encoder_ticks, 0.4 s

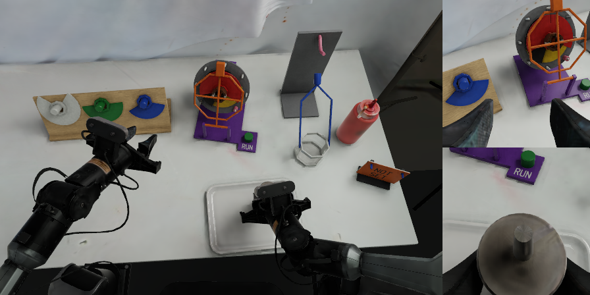R joints 75 72 -26 -63 42 108, 197 -121 128, 68 15 -72, 20 -98 -2, 49. L joints -22 59 -43 -12 20 12, 298 166 278, 78 -36 -51, -42 -91 0, 45. Camera -5 -8 871, 42 0 -91, -2 -100 -1
2899,2866,1755,1328,2525,3275,49,1799,2718,1560,1913,2277,2181,45

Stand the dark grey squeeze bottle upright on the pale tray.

2903,2873,1759,1320,2535,3279,38,1799,2718,1560,1913,2277,2181,46
